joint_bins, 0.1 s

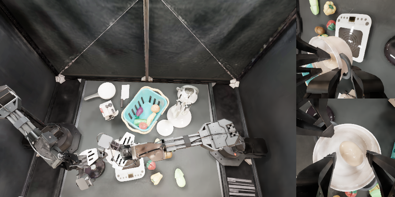R joints 13 29 -30 -18 67 34, -73 114 191, 16 45 -88, 96 -29 2, 60. L joints -39 -21 39 36 60 18, -97 173 184, 20 -55 -81, -26 77 -58, 24. Camera -209 -29 1013, 44 1 -90, 3 -100 0

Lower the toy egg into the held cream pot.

129 115 148 127 119 128 212 128 128 128 128 128 128 0
